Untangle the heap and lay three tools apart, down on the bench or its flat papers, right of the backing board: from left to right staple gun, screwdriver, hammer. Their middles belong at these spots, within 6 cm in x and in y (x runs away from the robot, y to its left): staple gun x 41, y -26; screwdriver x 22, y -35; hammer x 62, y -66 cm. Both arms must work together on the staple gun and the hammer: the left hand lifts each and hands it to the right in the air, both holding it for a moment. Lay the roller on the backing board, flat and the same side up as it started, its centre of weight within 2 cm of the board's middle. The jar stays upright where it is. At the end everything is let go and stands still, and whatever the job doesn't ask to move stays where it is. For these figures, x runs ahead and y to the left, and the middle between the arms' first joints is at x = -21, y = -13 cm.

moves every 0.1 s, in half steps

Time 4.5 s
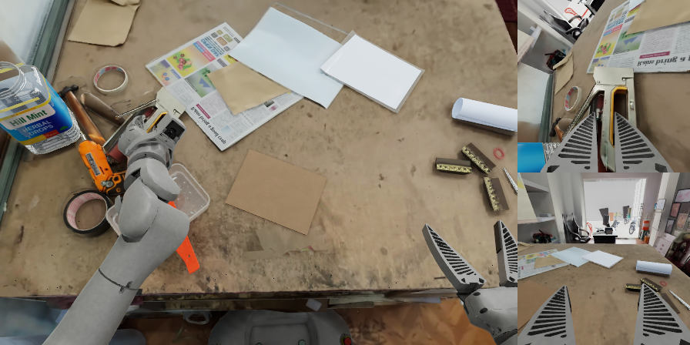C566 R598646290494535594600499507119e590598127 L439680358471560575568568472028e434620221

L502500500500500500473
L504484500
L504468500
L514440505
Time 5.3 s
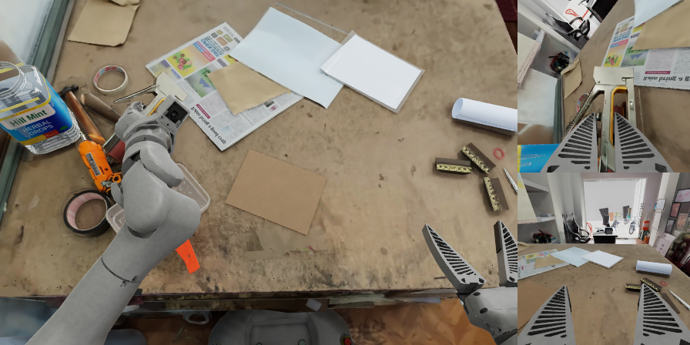C566 R598646290494535594600499507119e590598127 L443665358471560574568568471028e434617226

L512488503
L506500501
L500494502e492494497
L500496502e492494497
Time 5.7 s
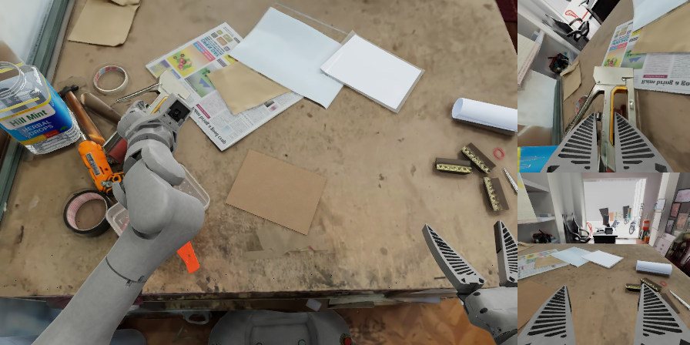C566 R598646290494535594600499507119e590598127 L445665358472561574568567471028e435618226

L498494502
L498494502
Le492492497
Le490492497
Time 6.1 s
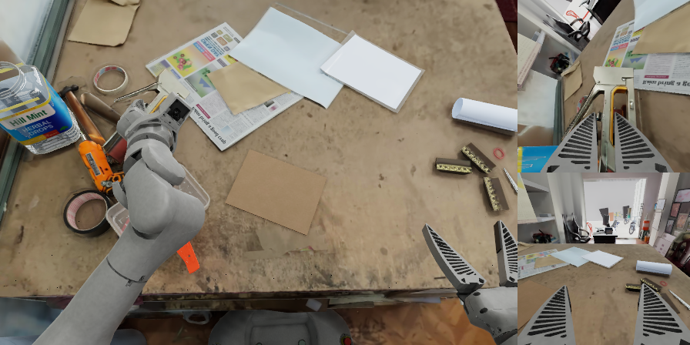C566 R598646290494535594600499507119e591599127 L444664358471560574568567471028e435619226

Le490492497
R485502511503492494500 L522496498502510500490
R470506522505484490500 L545494496504518500490
R449508538510472483487 L583492493504534502490
R434510549514462475487 L607492489504544502490
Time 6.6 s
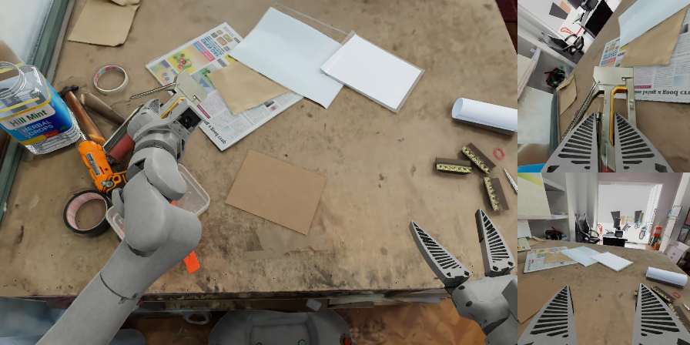C566 R591648295483532593597490521108e597606131 L456662358484558580562569462028e432618221

R423508556516458473484 L620488486506548504490e476494456
R421508559516458473491 L622488484506550504490e477492460
R422506562516456473485 L624490484506552504490
R422506562517456471490 L624490484506550504490
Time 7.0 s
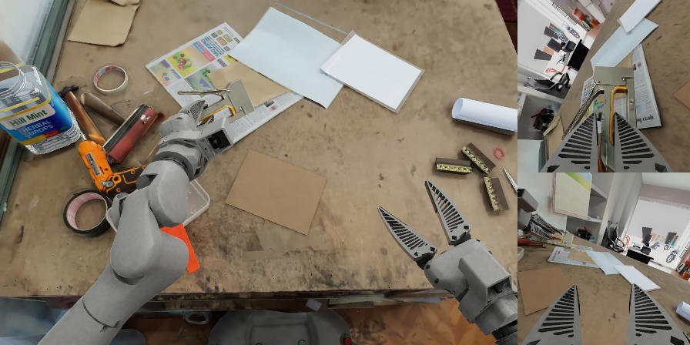C566 R576650305463528589585472544089e611620143 L478660356508555583547572448028e428616215

R422506562517456471486 L624488484506550504490
R421506559516456473491 L626486485508552505490
R421506559518456471485 L615488488506548504490
R421506559518458471490 L605488489506544503490
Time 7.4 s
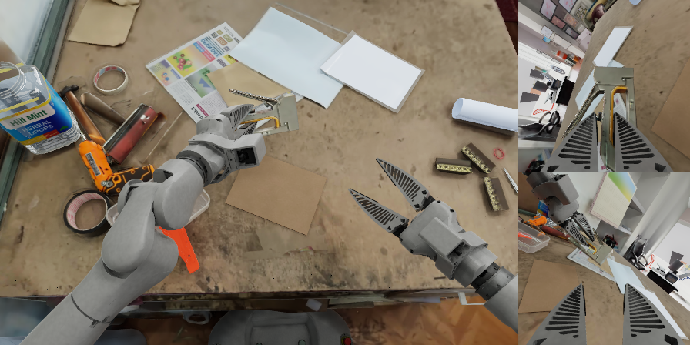C566 R558654318441529575557450565066e626632169 L507657352539551577522576438028e425612216

R422506562517458471486 L579486495506534503490
R426504562517458471491 L552490496504522502490
R430502566518458471485 L524494500502510502490
R430502566520456474490 L510498501
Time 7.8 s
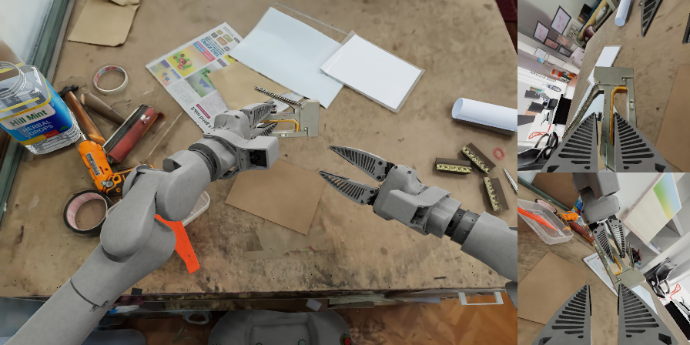C566 R541658327426535557525435572045e633636197 L515656351548550572513577438028e425610219

R436498567518460473487 L504500498
R440494567518464475492
R457488555516472481492
R472486542511482487500
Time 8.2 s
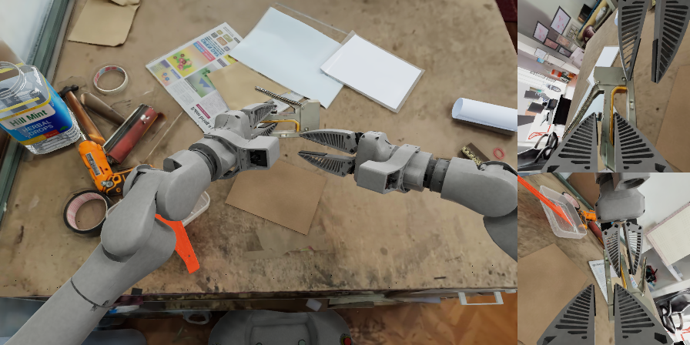C566 R530659337420542542497427568031e631635221 L516656351548550572513577438028e425610219

R484490523506492495500
R493494509
hold
hold
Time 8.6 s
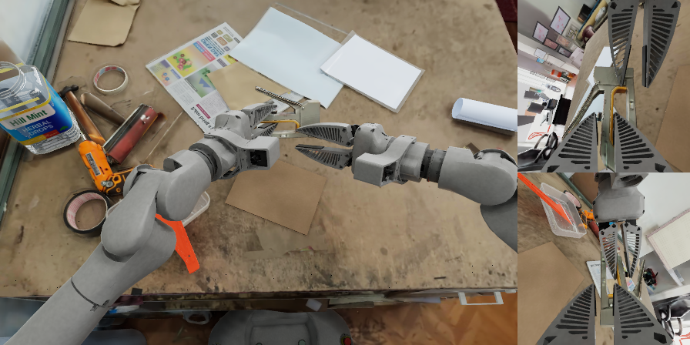C566 R528658339420543541495426567030e629634226 L516656351548550572513577438028e425610219

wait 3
R481510510
R464520519
R462516523
R466512521500498502500
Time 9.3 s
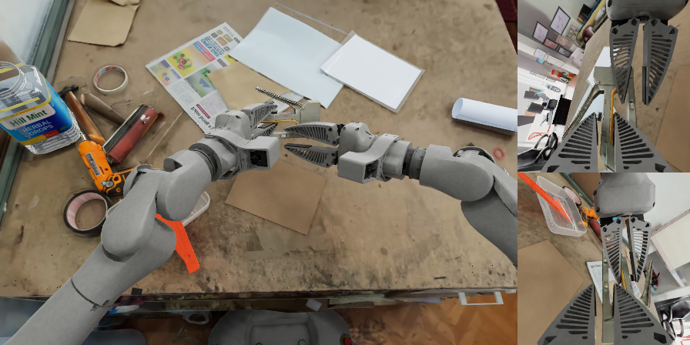C566 R522662342420543541494426567030e625635228 L516656351548550572513577438028e425610219

R475508516
R481504514
R491502509502500500470
R499500506500502500470
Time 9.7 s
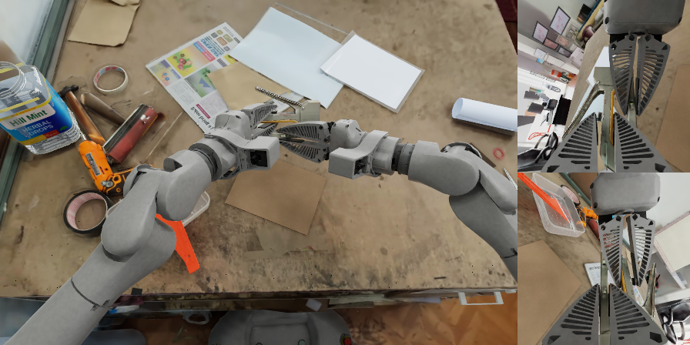C566 R519663344419542540494426567015e622636231 L516656351548550572512577438028e425610219

R500500500500500500487
R500500500500500500486
R500500500500500500486
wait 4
L500500500498500498516
L500500500498500498516
L500500500500502500514
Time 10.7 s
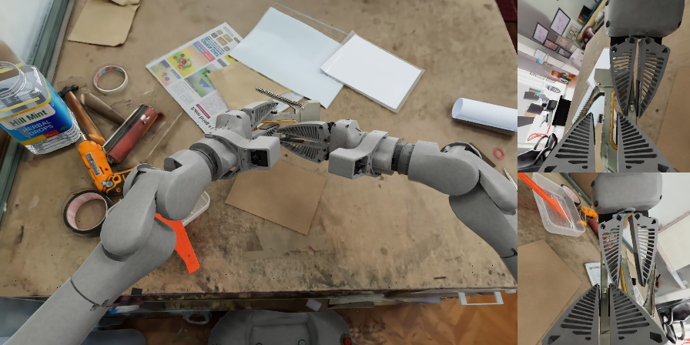C566 R519664344419543540494426567015e622636231 L516655351549550571512577438039e425610219

L496502502
L496504502
L496504502
hold
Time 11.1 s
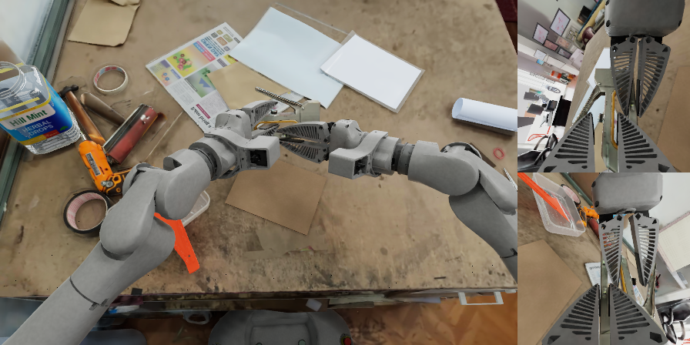C566 R519664344419543540494426567015e622636231 L516655351549550571512577438040e425610218

L487490483
L477478466
R510502503494508503490 L460484450497490494500
R518506504488514505490 L444490447495482488500
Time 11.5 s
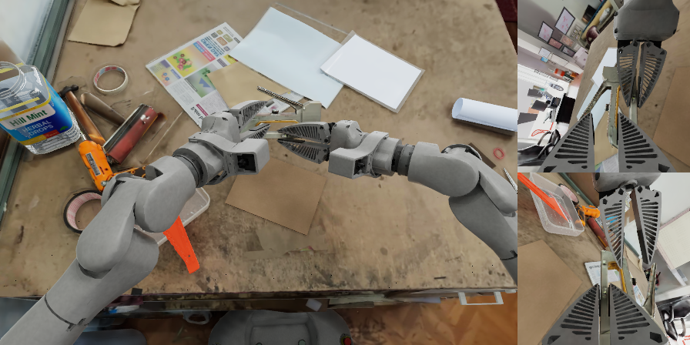C566 R519664344420543541496427568015e622636230 L511650347548548573515578439041e422607213

R532510505477526508490 L438512453494472479500
R540514505471532512490 L435532460490464475500
R544520502467536515490 L435540462488460471505
R546522500467536515490 L435532466490458471505
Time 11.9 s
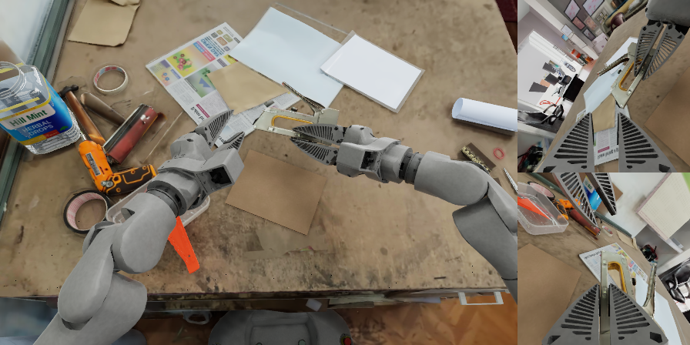C566 R529667346427546551520444580015e620639222 L494650341534543583546570445043e422611196

R546520500467536515490 L435534466490458471505
R546518504465538513490 L434528470493460469500
R544518504465538513490 L434526470493460469500
R544514506467536515490 L434526470493458469500
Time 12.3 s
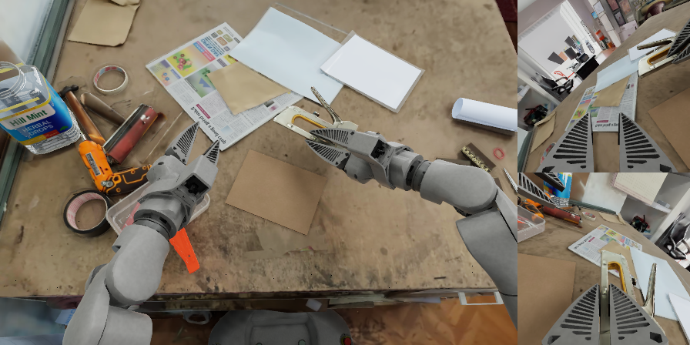C566 R539672347437553557547467582015e615642218 L479654336517542589573555460046e429621184

R546514506469536515490 L432524472493458469500
R546514506469538515490 L432522472493458469500
R544514506467538515490 L432520474495458469506
R542514506467536515490 L432518474495458469506
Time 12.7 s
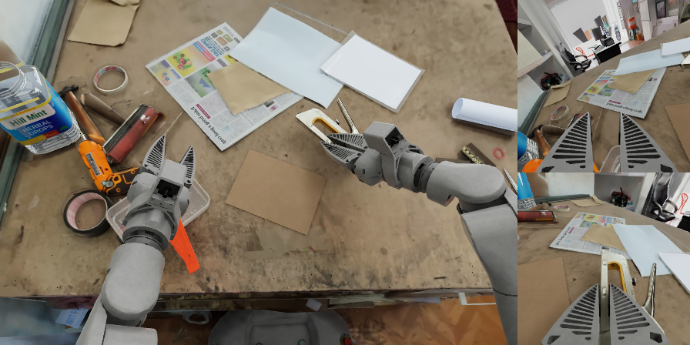C566 R549677348448562559570492571015e607643219 L463657332499543590591537483049e442632176

R527524508479524510490 L432518474493458469505
R513540507490514505490 L432516476495458469500
R506546503496506504490 L432512478497458470500
R502540500 L432514478495458469500
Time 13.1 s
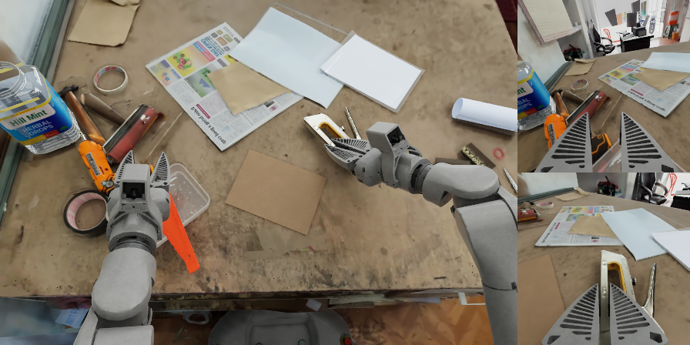C566 R552684349451564559577500564015e603644219 L448661327481550585598517511052e458640176

R500530500 L424520475497460470500
R502520500 L418526473497460470500
R502508502 L415538467496464474500
L419540467496468476500
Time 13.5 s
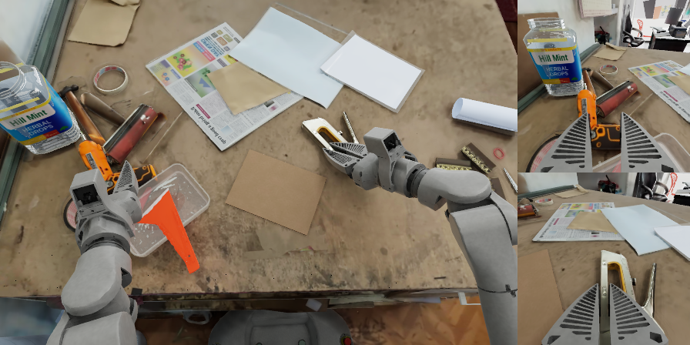C566 R552688348450564559576500564015e602644218 L431666321470555578594501535052e470645181

L438534475496476482500
L463524487499484486500
L484512495501492492500
L498504500
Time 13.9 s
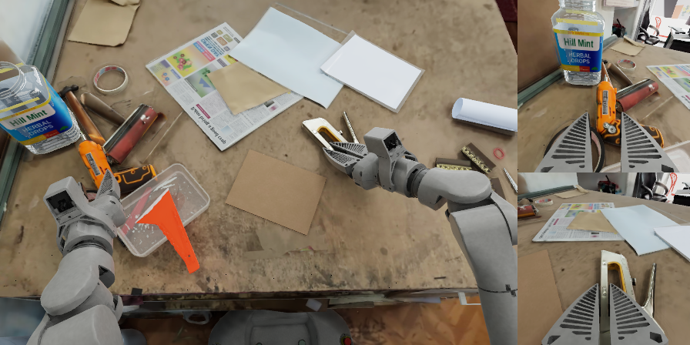C566 R552688349450564559577500564015e602644218 L421671317466559573588493547052e475646185

L502500500
hold
L502504498
L502504498
hold
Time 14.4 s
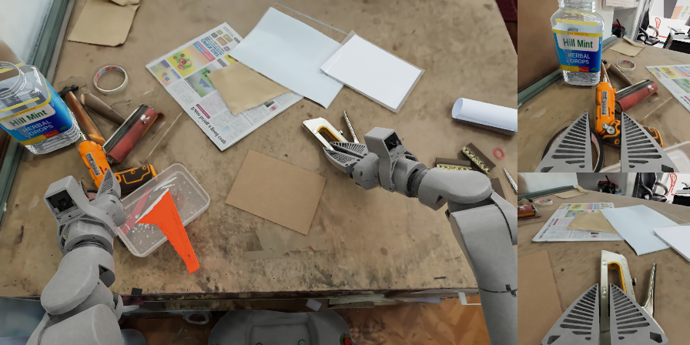C566 R552688349450564559577500564015e602644218 L421671317466559573588493547052e475646185

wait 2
R500498500500500500515 L495514512
R500498500500500500515 L488526525
R500500500500500500514 L483528537500500502506
L480530542500502502506
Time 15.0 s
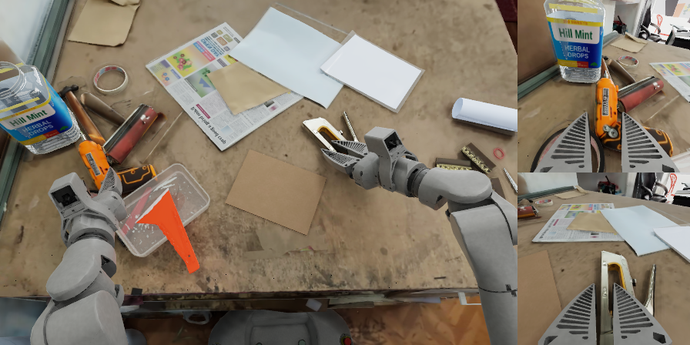C566 R552688349450564559577500564027e602644218 L419676320466560572588493547054e474646187

R507482491 L485520535
R516464481 L490510527
R536446477 L492506521
R552436474502498498500 L492504519
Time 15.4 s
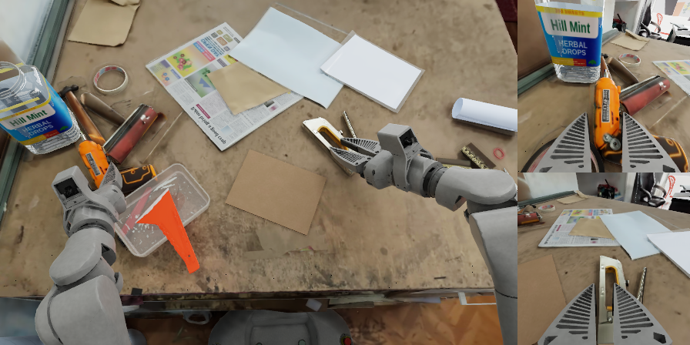C566 R557678346450563560577500564029e606644217 L417681326467561572588493547057e472645190

R577438493510496499505 L495500514502500502460
R594448506514496499505 L497494508502500502460e488498495
R601454515516496497507 L500494504502500500460e488498495
R597454514516494497505 L500494504502500502460
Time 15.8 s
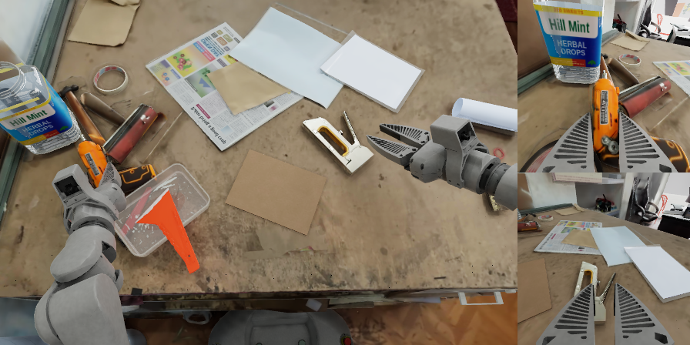C566 R574667348449557564575493565034e616642215 L417681327467560572588493547044e471645190

R601456515514494497507 L500494504502500502460
R599456514514494497505 L500496504
R601456517516496497507 L502482504
R601454517516496499505 L502468502
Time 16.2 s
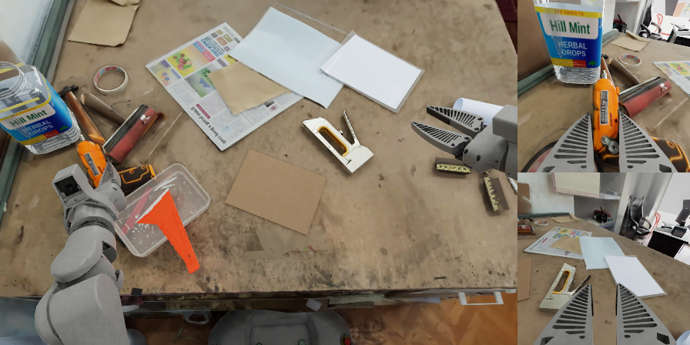C566 R598654353447548570573483566042e627638214 L417680327466560572588493547044e470645191

R593458514514494499506 L500438504
R587462515512496497500 L498420504
R563470513510498499500 L496424506
R541478510506498501500 L496438506
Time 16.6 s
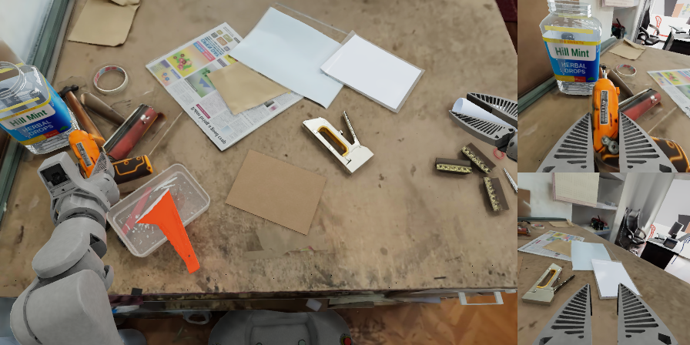C566 R614647355446543573571477566046e632635216 L418668327467560573588492546044e468645195

R520490504e522486500 L496464504e447488491
R506496501e518490496 L488484497e461490491
R502506498 L483498492
R496508498 L494500496
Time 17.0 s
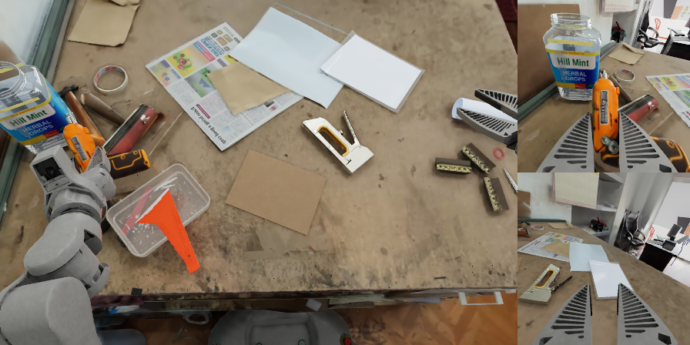C566 R616645356446542573571477566046e635634216 L417664328466559573588493547044e462643195

R496506500
R496506500 L496502498
hold
hold
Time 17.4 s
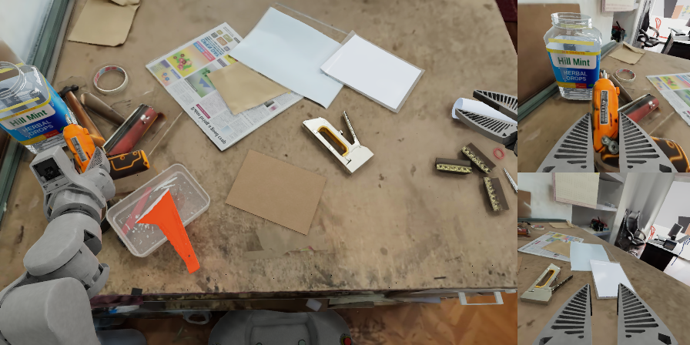C566 R615645356446542573571477566046e635634216 L417664327466560573588493547044e462643194

hold
hold
L526498502500506500490
L552496504500512502490
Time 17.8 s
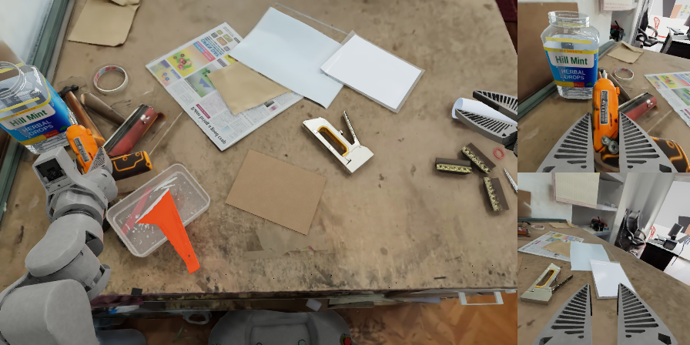C566 R615646356446542573571477567046e635634216 L420664327468560573589493545044e461643193

L590492506502522502490
L614492506502528502490
L630492507504532504490
L634490507504532504490e469488469
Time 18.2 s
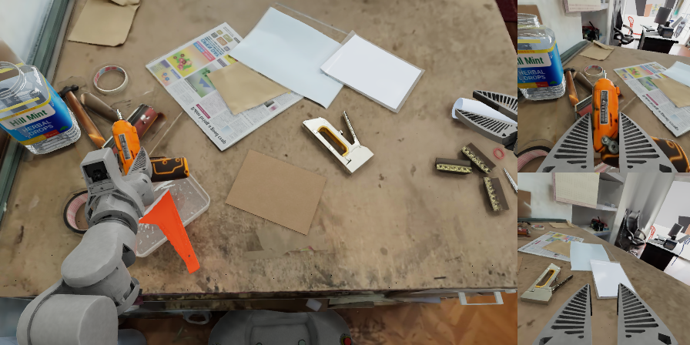C566 R615646356446542573571477567046e635634216 L444663329482558579596494526044e459642189

L632490505502532504490e463486481
L622490504501532506490
L626490507504532504490
L632490505504532502490
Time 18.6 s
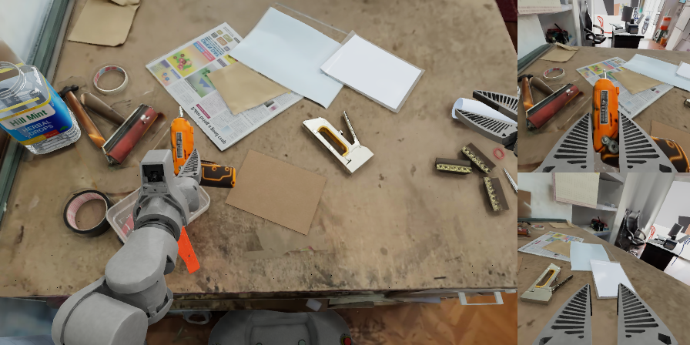C566 R615646356446542573571477567046e635634216 L467662330497557582600497506044e454640187

L630490501502530504490
L631490499500530504490
L629490499500528504490e478488544
L627490497500528504490e478486550
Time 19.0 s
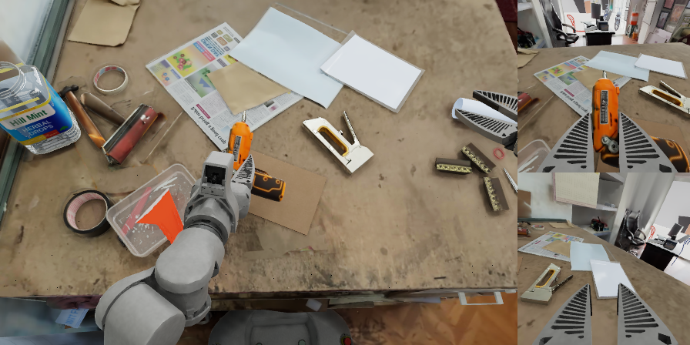C566 R615646356446542573571477567046e635634216 L500662329516558580598498481044e452639195

L619496496499528506490
L621496494497526506490
L623498488496526504490
L628496487496526504490e505486577
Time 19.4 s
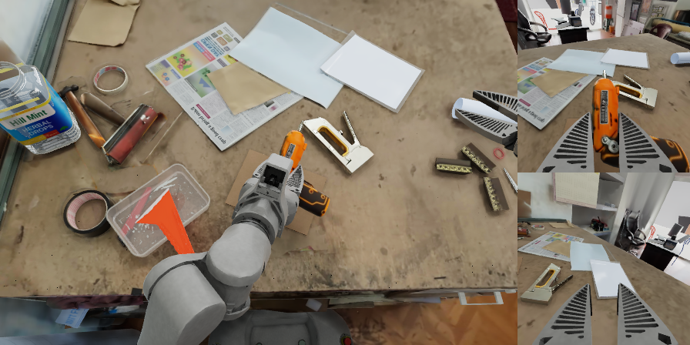C566 R615646356446542573571477567046e635634216 L526664325530562573593500462044e453638207

L624502486496526506490
L617500490496524506490
L620500486496524506490
L624500484496524506490
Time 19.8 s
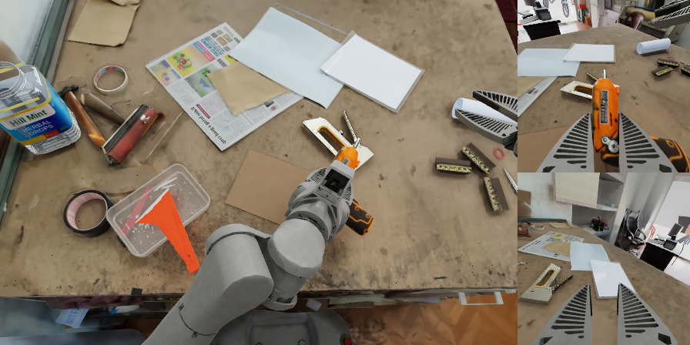C566 R615646356446542573571477567046e635634216 L553667319540567563584501446044e458635223

L624500484496524506490
L626498485494524503490
L618500486494522503490
L612504485496520504490
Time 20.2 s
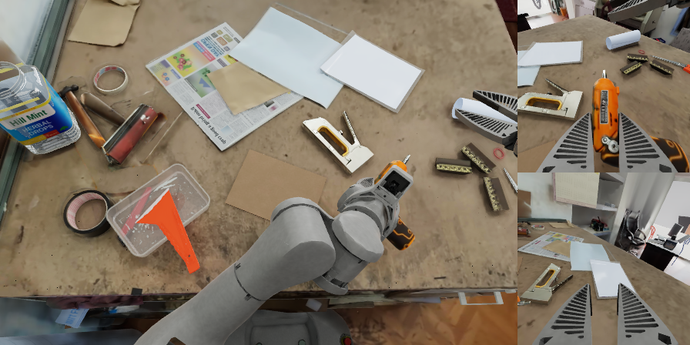C566 R615646356446542573571477567046e635634216 L574669315546571553575500434044e468630237

L575526490498514502490e511460555
L540544501500508500490e480464540
L501548516
L495540514
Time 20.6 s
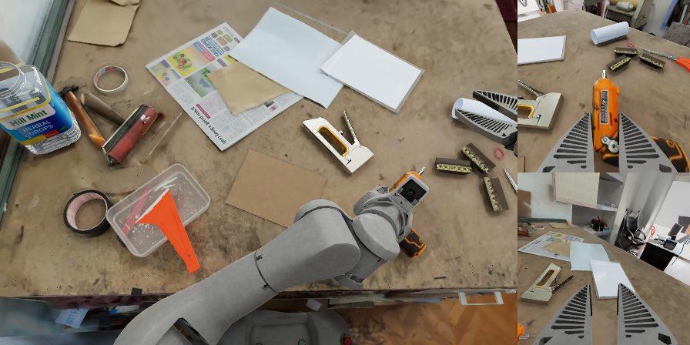C566 R615646356446542573571477567046e635634216 L585678313549572548570500429044e468625244

L500530504
L500520502e487484513
L502508502e491484513
L497496510
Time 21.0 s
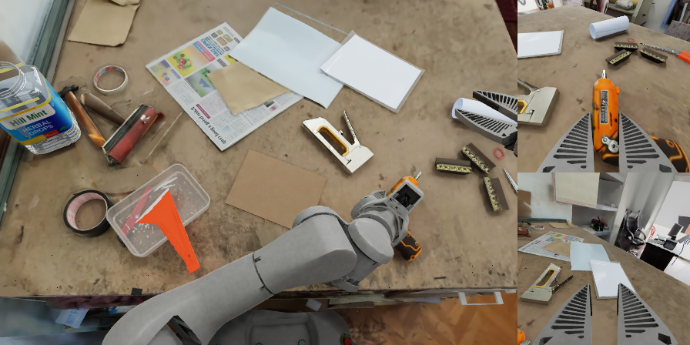C566 R615646356446542573571477567046e635634216 L585682313550572548570499429044e466623245

L497496508
L500496504
L502496504
L502496504
L502498502
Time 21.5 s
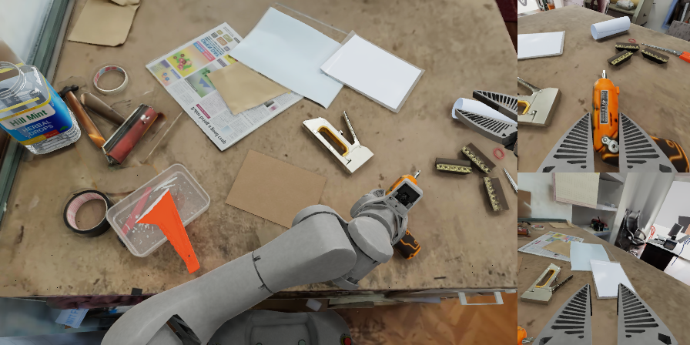C566 R615646356446542573571477567046e635634216 L585682313549572549570500429044e465623245

hold
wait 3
L500500500500500500519
L500500500500500500519
L500500500500500500518
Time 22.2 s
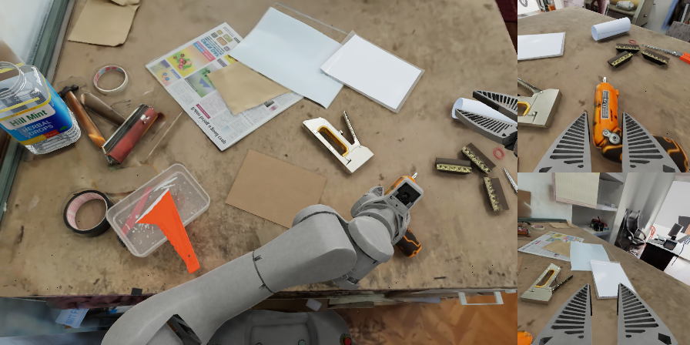C566 R615646356446542573571477567046e635634216 L585682314549572549570500429059e466623245

L500500500500500500505
L498502498
L498502498
hold
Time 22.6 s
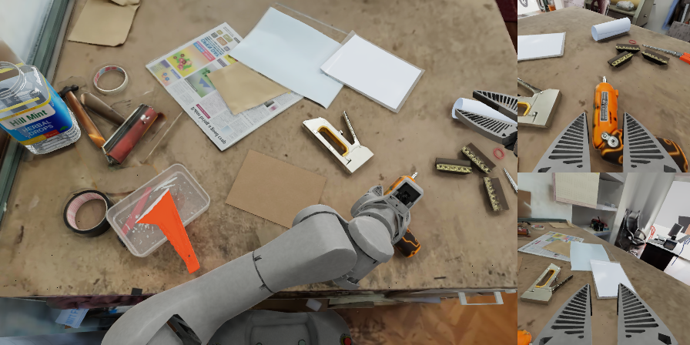C566 R615646356446542573571477567046e635634216 L585682314549572549570500429061e466623245

L498476496
L496452496
L484428499502496500500
L472418500502492500500
